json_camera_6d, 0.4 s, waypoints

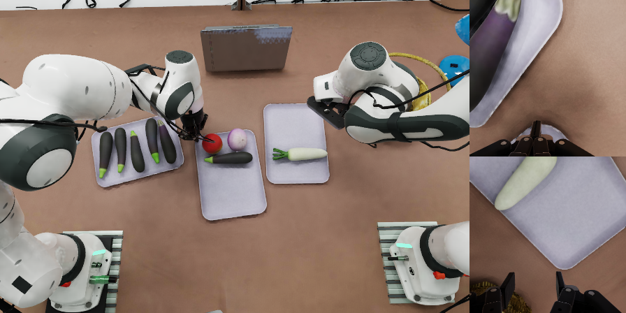R 311 -146 984, 8 18 98, -76 -63 18, 53. L -136 -63 1076, 0 54 84, 58 -68 44, 0. Camera 1025, 0 -32 -95
{"right": {"position": [0.311, -0.146, 0.984], "rotation": [-0.649, 0.756, -0.086, -0.757, -0.629, 0.180], "gripper": 0.053}, "left": {"position": [-0.136, -0.063, 1.076], "rotation": [-0.815, -0.489, 0.312, 0.580, -0.684, 0.442], "gripper": 0.000}}

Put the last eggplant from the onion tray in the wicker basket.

{"right": {"position": [0.159, -0.071, 0.976], "rotation": [-0.873, 0.488, 0.006, -0.482, -0.863, 0.152], "gripper": 0.053}, "left": {"position": [-0.136, -0.060, 1.082], "rotation": [-0.814, -0.491, 0.310, 0.581, -0.681, 0.447], "gripper": 0.000}}
